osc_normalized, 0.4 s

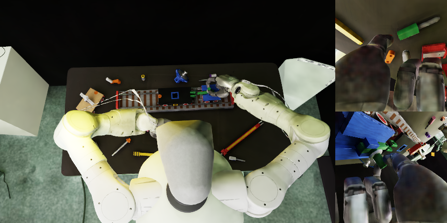R 503 -170 124, 1 64 -77, -100 1 -1, 12, tips -28 -87 195, -25 -103 195, -15 -76 100, 4 -80 92, 22 -87 79. L 292 61 43, -1 1 -100, -2 -100 -1, 33, tips -35 84 195, -34 126 195, -12 79 97, 5 80 91, 24 86 80. Camera 3 52 1301, 32 -1 -95, -7 -100 -1

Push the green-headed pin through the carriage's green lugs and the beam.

[0.000, 0.000, 0.000, 0.000, 0.000, 0.000, 1.00, 0.000, 0.000, 0.000, 0.000, 0.000, 0.000, 0.000, 0.000, 0.000, 0.000, 0.000, 0.000, 0.000, 0.000, 0.000, 0.015, -0.001, -0.039, 0.011, 0.000, 0.051, 0.32, 0.000, 0.000, 0.000, 0.000, 0.000, 0.000, 0.000, 0.000, 0.000, 0.000, 0.000, 0.000, 0.000, 0.000, 0.000]
